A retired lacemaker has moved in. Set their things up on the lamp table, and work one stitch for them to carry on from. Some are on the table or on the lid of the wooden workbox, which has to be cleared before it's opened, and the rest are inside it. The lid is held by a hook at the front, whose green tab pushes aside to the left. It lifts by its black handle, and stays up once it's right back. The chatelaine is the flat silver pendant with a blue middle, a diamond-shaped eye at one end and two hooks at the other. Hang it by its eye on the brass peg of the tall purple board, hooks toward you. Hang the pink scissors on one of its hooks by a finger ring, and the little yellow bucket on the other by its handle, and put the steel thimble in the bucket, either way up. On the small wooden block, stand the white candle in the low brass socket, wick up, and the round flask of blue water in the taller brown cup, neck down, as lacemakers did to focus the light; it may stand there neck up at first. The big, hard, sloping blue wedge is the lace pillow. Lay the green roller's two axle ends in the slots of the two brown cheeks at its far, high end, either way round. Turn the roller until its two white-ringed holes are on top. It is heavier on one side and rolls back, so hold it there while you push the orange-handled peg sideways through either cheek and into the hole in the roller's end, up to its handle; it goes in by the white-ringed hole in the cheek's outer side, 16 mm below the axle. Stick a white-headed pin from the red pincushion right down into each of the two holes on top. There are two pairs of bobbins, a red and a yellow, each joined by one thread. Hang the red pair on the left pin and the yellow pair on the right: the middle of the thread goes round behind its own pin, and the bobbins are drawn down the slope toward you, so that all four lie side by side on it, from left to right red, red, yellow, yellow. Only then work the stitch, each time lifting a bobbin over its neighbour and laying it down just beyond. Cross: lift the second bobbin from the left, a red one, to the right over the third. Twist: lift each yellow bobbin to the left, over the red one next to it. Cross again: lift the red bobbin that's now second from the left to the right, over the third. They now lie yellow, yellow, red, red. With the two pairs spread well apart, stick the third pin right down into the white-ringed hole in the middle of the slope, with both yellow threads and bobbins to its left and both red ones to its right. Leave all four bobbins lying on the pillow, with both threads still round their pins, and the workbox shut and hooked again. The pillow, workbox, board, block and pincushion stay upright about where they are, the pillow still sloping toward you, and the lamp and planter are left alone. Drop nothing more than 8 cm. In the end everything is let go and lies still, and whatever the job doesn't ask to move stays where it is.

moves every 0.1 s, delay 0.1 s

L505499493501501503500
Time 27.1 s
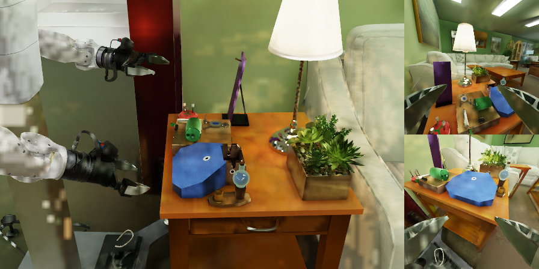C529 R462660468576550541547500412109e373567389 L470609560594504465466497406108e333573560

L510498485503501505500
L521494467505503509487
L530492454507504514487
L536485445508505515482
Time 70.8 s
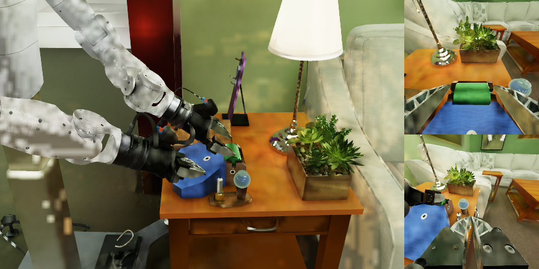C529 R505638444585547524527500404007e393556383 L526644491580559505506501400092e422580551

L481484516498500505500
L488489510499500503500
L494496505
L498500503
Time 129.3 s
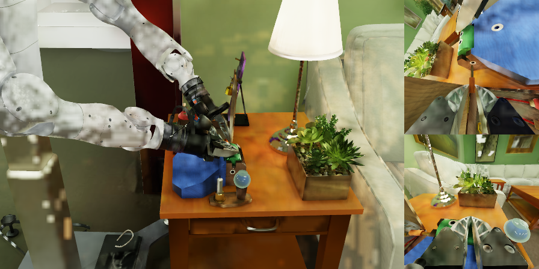C529 R530647484593533515515502401007e413581423 L525658519553565445420560495011e427561584

R497504500
R497503500
R497503499
R498503500
R498503500
R498503500
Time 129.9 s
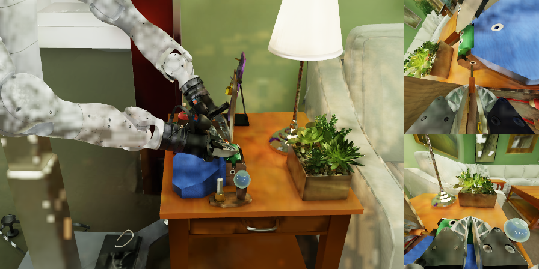C529 R529647484593533515515502401007e413581423 L525658519553565445420560495011e427561584

R498503500
R498502500
R498502500
R499502500
R499502500
R499502500
R499502500 L500501499
R499501500 L500502497
L500503495
L500503494500501500490
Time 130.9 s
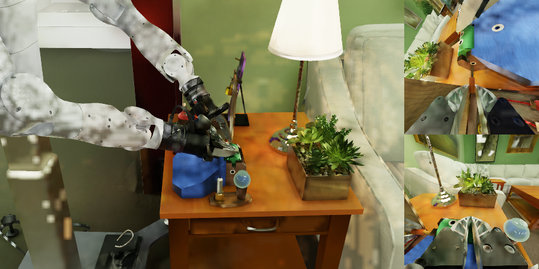C529 R529647484593533515515502401007e413581423 L525658518553565445421561495011e427561583

L500503493
R499500500 L499502493
L499501495
L500500495
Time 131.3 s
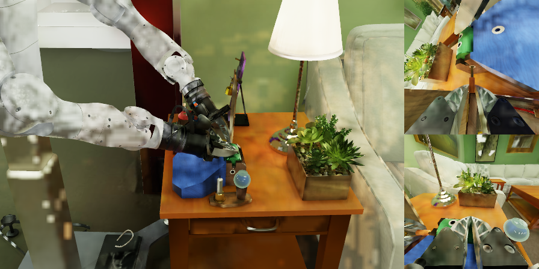C529 R529647484593533515515502401007e413581423 L525659516552565444421561495011e428562582

L500500493
L499499493
L499499494
L500499493
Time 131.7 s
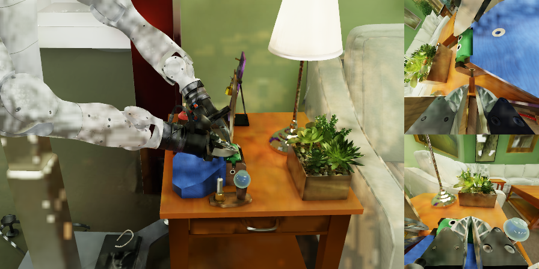C529 R529647484593533515515502401007e413581423 L525659514552565445420560495011e428562581

L500499493
L500499493
L500499492
L500499493
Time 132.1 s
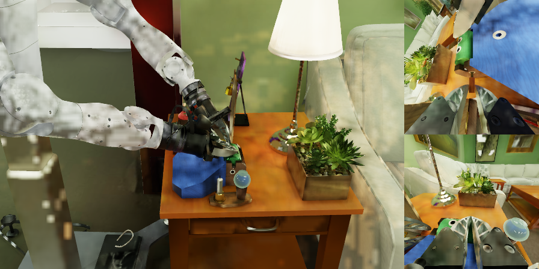C529 R529647484593533515515502401007e413581423 L526659512553565445420560495011e429563580

L499499492
L499499491
L499499492
L499499493
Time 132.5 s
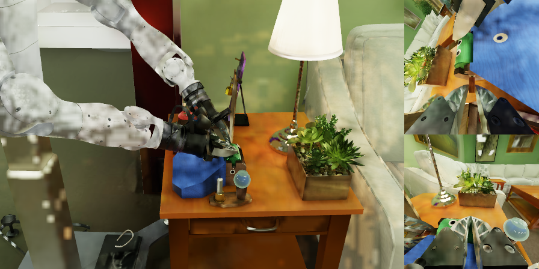C529 R529647484593533515515502401007e413581423 L526659510553565445420560495011e429563580

L499499494
L499499495
L499499496
L499499496
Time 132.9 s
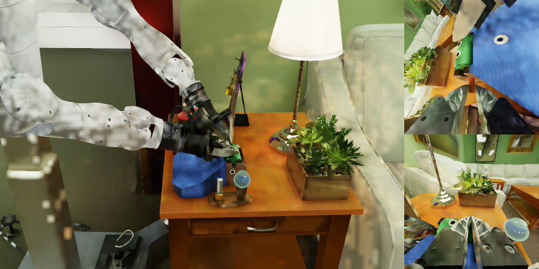C529 R529647484593533515515502401007e413581423 L526659509553565445420560495011e429563579

L499499496
R500500500 L499499497
L499499497
R500499500 L499499497
R500499500 L499499497
L499499497
R501500500 L499499497
R501492498 L499499498500500500514
R501484496 L499499499
R490476480 L500499500500501500506
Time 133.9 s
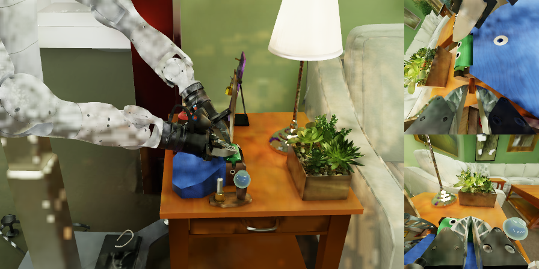C529 R528647484593535515516501401007e412580420 L525658508552565445420560495018e429563579

R481471465501499499500 L502502506
R472478449499496502500 L498497512
R469482443498494505500 L494491517
R469486439497493506500 L490482527
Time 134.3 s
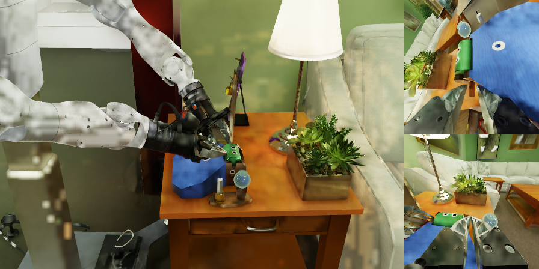C529 R518641469590539519520502402007e405573403 L524657509552564443421561496020e428562582

R470486440497492506500 L487474531
R475488448497493505500 L490477526
R480489455498494504500 L494484517
R488491471499496502500 L498493509
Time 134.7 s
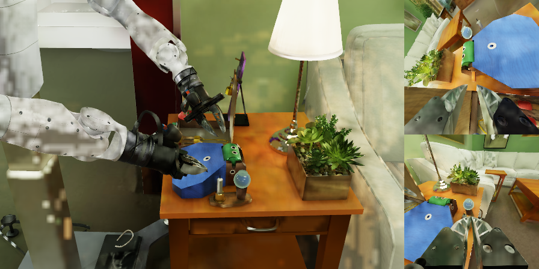C529 R505639447583549527530501405007e395558385 L519648517552565444420561496020e423556592

R495491480499498500500 L502498508
R500491495 L502501507
R504492498 L503501507
R505492502 L503501507
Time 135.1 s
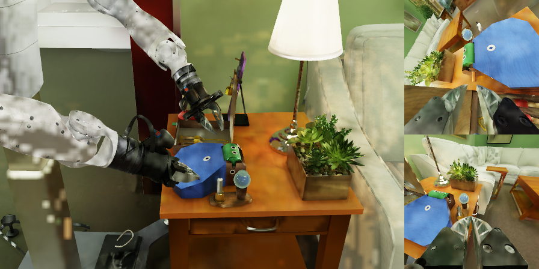C529 R501639440581552528533500406007e392551380 L518647517552564444420561497020e423555593

R505492502 L502501506
R505492502 L501501503
R506492501 L501500502
R504494500
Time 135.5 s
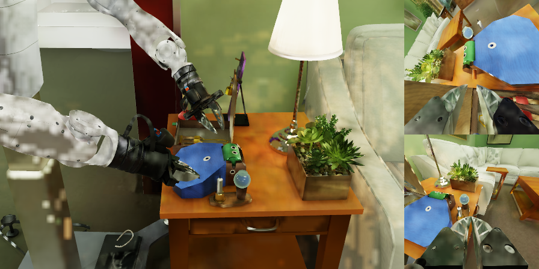C529 R502638441581551529533501406007e392551380 L519647519552565444420560496020e422555594

R503496500
R502497501
R502498501
hold
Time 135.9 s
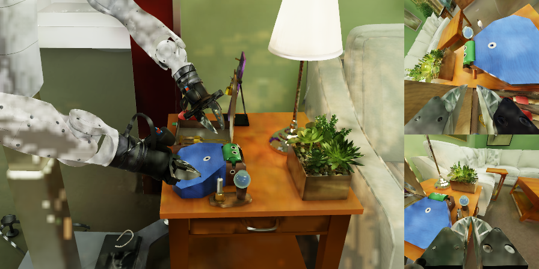C529 R502637441581550529533500406007e392551380 L519647519552565445420560496020e422555594

hold
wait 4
L496501507497495501500
L492501515495491502500
L481503531491483504500
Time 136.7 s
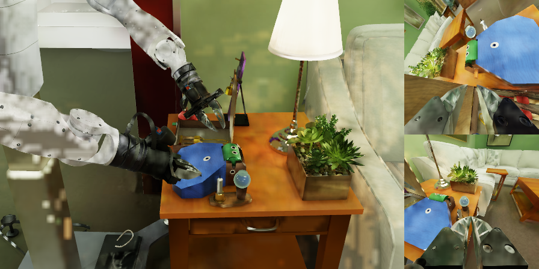C529 R503637441582550529533501406007e392551380 L519647521555564445421560490020e420555596

L474502543487476506500
L467506552485472507500
L466505552484471507500
L464506553484471508500
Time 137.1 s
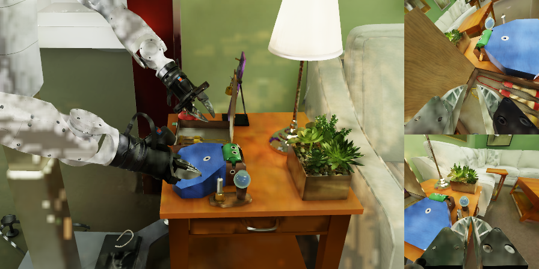C529 R503637441581550529533500406007e392551380 L511646540568558456427549451020e407552605

L465505553484471507500
L465505552484471507500e467488514
L465505552484471507500e471486512
L467504551485471507500
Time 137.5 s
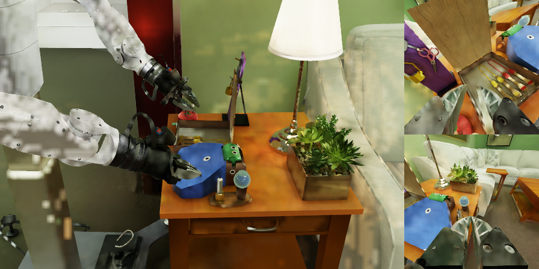C529 R503637441581550529533500406007e392551380 L498647563578557475454526415020e394547611

L468504551485472507500
L473502541488478505500
L478502534491482504500
L485502521493488503500
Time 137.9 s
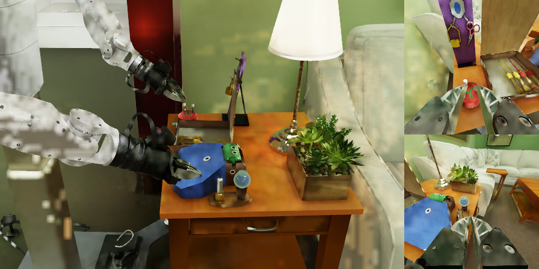C529 R503637441582550529533500406007e392551380 L487648582580560493487505401020e388540615

L490501513496492502500
L495500505498497501500
hold
hold
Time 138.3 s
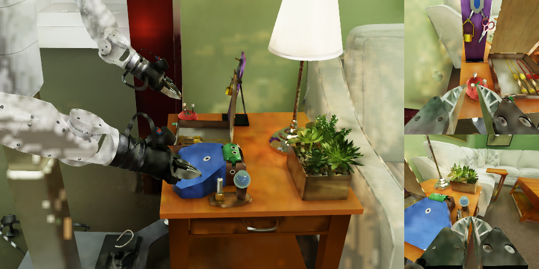C529 R503637441582550529533500406007e392551380 L484649587578562497497500400020e387537615

hold
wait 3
L504507499
L508514499
L511517497
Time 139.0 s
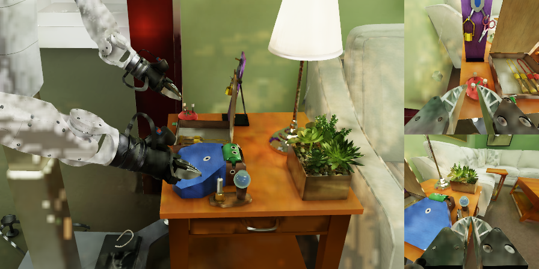C529 R503637441582550529533500406007e392551380 L484650587578562497497500400020e387539615

L512517498
L509512499
L506506499
L503502499500500499486
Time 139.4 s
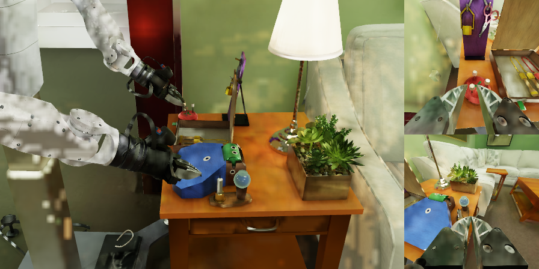C529 R503637441582550529533500406007e392551380 L487656587578562497497500400020e389545613

L502500498500500499486
L501500499500500500494
hold
hold
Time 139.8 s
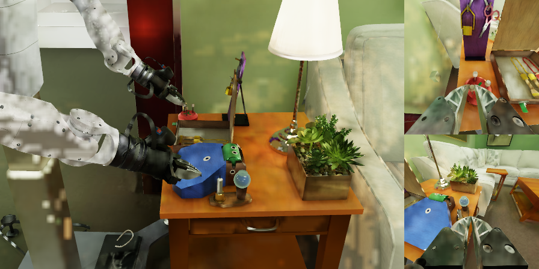C529 R503637441582550529533500406007e392551380 L488656587579561498497500400011e389545613

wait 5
L500494499
L500487499
L501477501
L501473502
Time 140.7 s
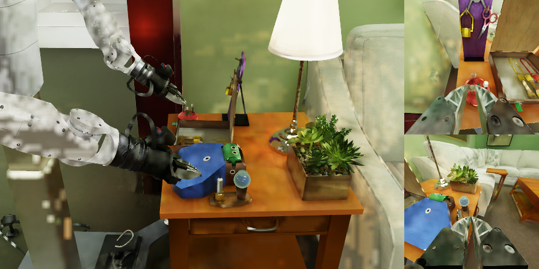C529 R503637441582550529533500406007e392551380 L488653586578562497497499400011e389543613

L507462489500500501490
L513452476500499502490
L525454457500499501490
L530465446500499502490
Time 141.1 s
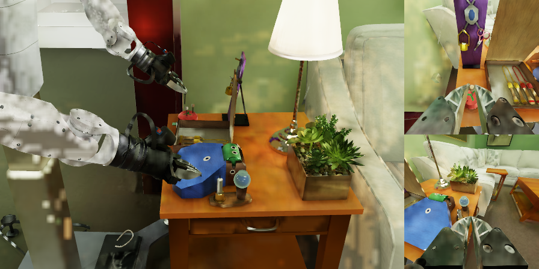C529 R503637441582550529533500406007e392551380 L491639580576565499499500400011e389537615

L533478435499499503490
L535485435499499502490
L534491434498499502490e529556467
L534494437499498503490e532555459
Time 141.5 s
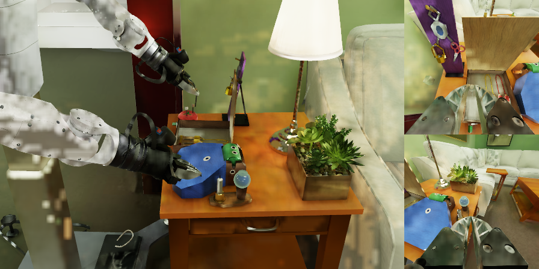C529 R503637441582550529533500406007e392551380 L502633556572569500500501400011e398551608

L534496438499498503490
L534497437499498503490
L533497438499498503490
L532498437499498503490
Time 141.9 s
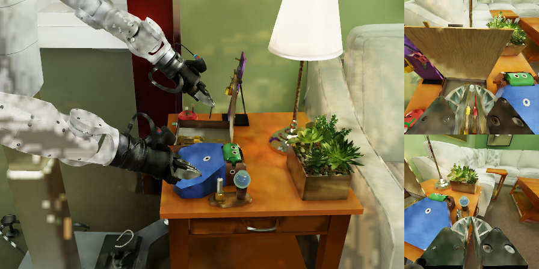C529 R503637441582550529533500406007e392551380 L515632530568573501502500400011e413568588

L533499440500498503490e535515434
L532500440500498504490e532508431
L527501450500498504490
L523501459500498503490
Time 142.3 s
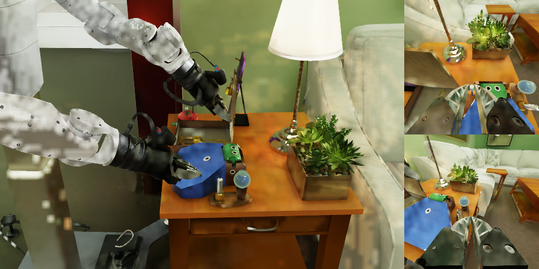C529 R503637441582550529533500406007e392551380 L527632505564577502504499400011e427574564

L515505476
L508506487
L503505499
L501502500
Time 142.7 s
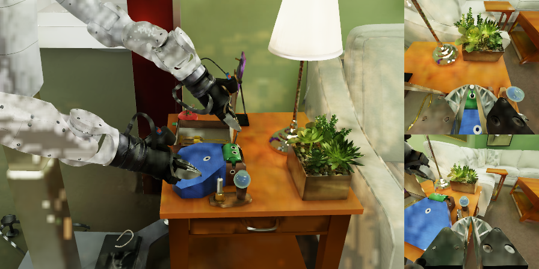C529 R503637441582550529533500406007e392551380 L532634495562578502505499400011e432572551

L501500502
L501500502
L501500502
L501500502
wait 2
L501502501501500501490
L502503501501500503490
L501504498501500504490
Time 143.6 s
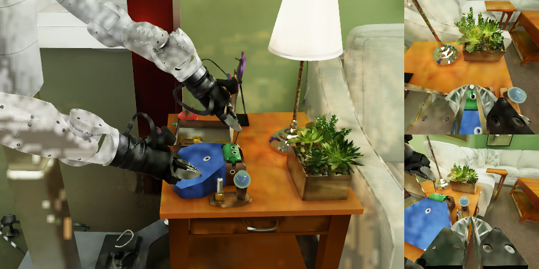C529 R503637441582550529533500406007e392551380 L532635496562579504506500400011e433571551

L501504498500500503490
L499506498
L498507499
L498505498
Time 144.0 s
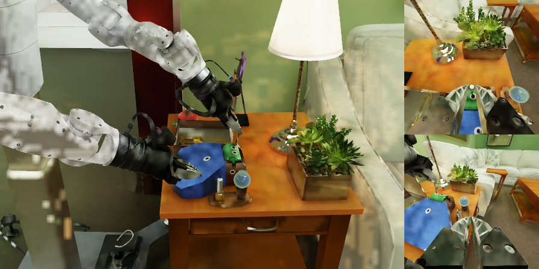C529 R503637441582550529533500406007e392551380 L533636495559580504506501400011e434570549

L497507498
L497508498
L496507499
L495509500
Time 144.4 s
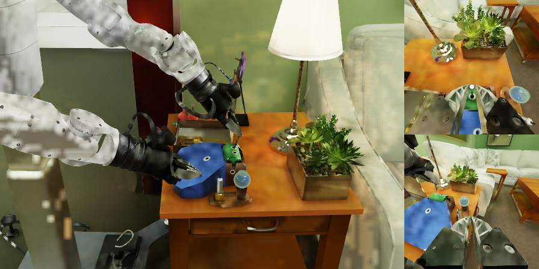C529 R503637441582550529533500406007e392551380 L533637495560580504506500400011e434571549

L500500500500500500490
L500500500
hold
hold
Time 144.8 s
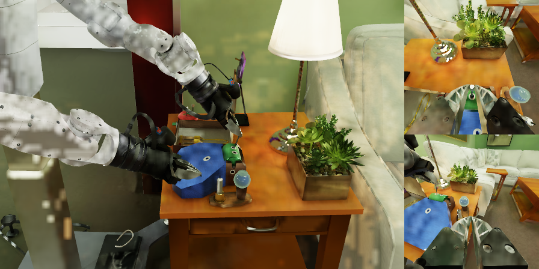C529 R503637441582550529533500406007e392551380 L533638495560580504506500400011e433571549

hold
L499500500
L498499501
L497501500
L497505500
L496508500
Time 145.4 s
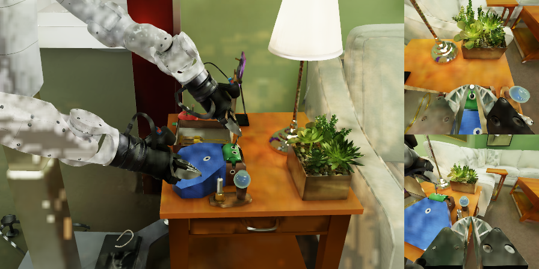C529 R503637441582550529533500406007e392551380 L532637495560580504506500400011e433571549

L496509500
L497507500
L497507501
L497508500
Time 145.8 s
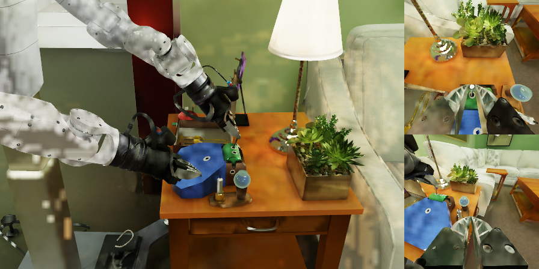C529 R503637441582550529533500406007e392551380 L532640495560580504506500400011e433571549

L497508500
L497506500
L497505500
L497504500
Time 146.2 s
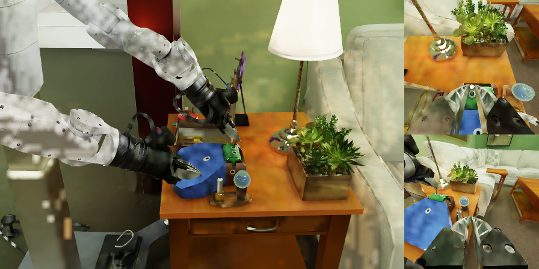C529 R503637441582550529533500406007e392551380 L531641495560580504506500400011e432572549

L498503500
L498503500
L498503500
L498503500
L498503500
L498503500
L498503500
L500500500
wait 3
L500500500500500500514
L500500500500500500508
L500500500500500500505
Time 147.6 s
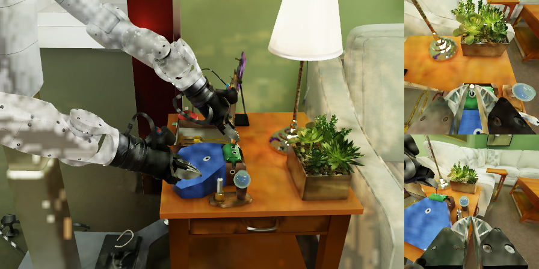C529 R503637441582550529533500406007e392551380 L531642495560580504506500400016e432572549

hold
hold
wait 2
L501492499
L501485500
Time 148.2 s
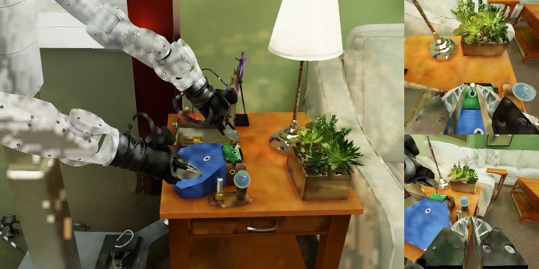C529 R503637441582550529533500406007e392551380 L531642495560580504506500400018e432572549

L501475500
L501469501
L501474499
L501482500
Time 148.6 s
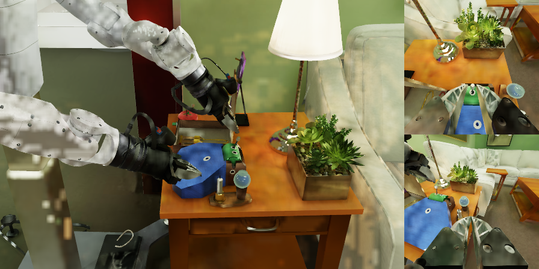C529 R503637441582550529533500406007e392551380 L530633495560580504506501400018e433571550

L500492501
L501496501
L501498501
L501499501
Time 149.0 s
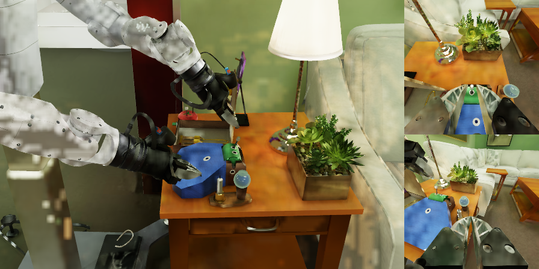C529 R503637441582550529533500406007e392551380 L530630495560580504506500400018e433571552

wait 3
L496502509500500499500
L492504517
L481510535500501497500
L474512547500502495500
L467517557500502496500
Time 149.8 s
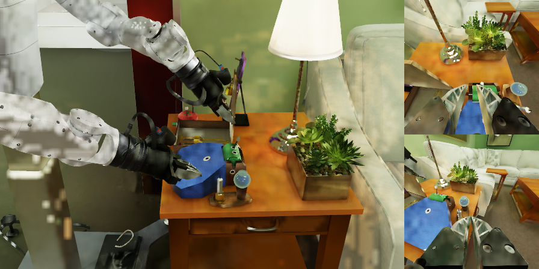C529 R503637441582550529533500406007e392551380 L526631505563577503505500400018e427573562

L465517556500502496500
L465516558500502495500e452498555
L465516557500502496500e450491551
L464517558500501497500
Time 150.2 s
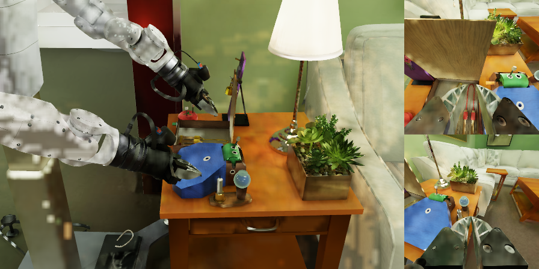C529 R503637441582550529533500406007e392551380 L514636528569572501502500400018e411573585

L465516558500501496500
L465517559501502496500
L465518559501502496500
L465517559501501496500
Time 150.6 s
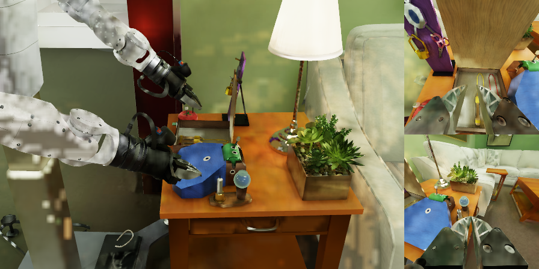C529 R503637441582550529533500406007e392551380 L502641551574567499500499400018e394562603

L464518559501501497500
L469516550501502497500e478471516
L474514544501501498500e484478510
L481510529
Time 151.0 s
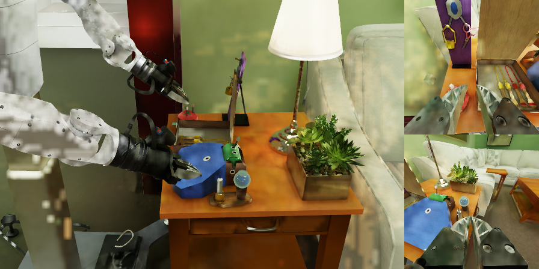C529 R503637441582550529533500406007e392551380 L490646572578562497497499400018e385549612

L487508519501500500500
L494504507
L496503503
L498501500
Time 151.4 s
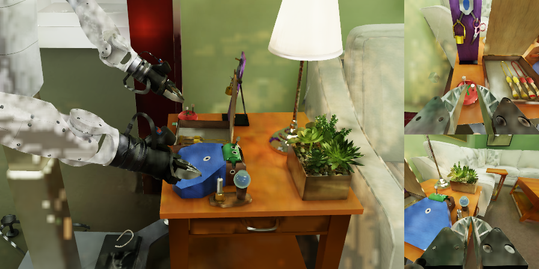C529 R503637441582550529533500406007e392551380 L487648579579562498497500400018e383545613

L498501500
L498501499
L498501499
hold
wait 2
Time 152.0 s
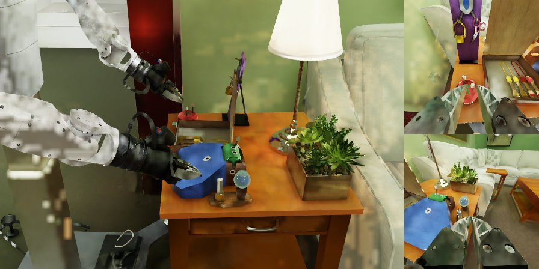C529 R503637441582550529533500406007e392551380 L486649579579562498497500400018e383546613

hold
L504507499
L508513499
L511518498
L513518499
L510512499
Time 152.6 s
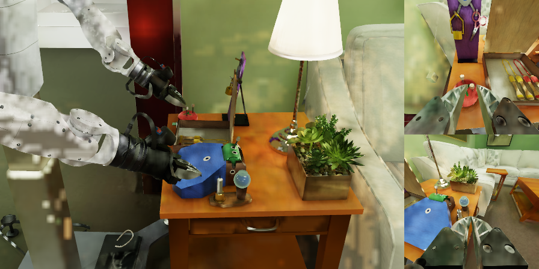C529 R503637441582550529533500406007e392551380 L489654578579562497497500400018e383550611

L506506500
L503502500500500500488
L501501500500500500488
L501500500500500500494
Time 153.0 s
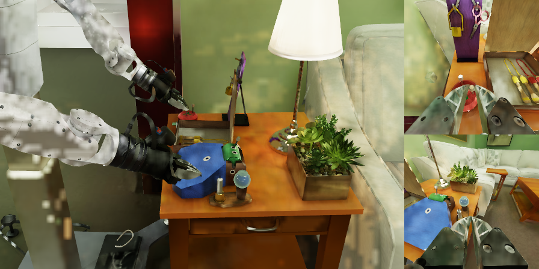C529 R503637441582550529533500406007e392551380 L491656578579562498497500400012e384554610

L501500499500500500495
L501500499500500500495
L501500499500500500495
L500500500
L500500500
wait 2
L500494500
L500488500
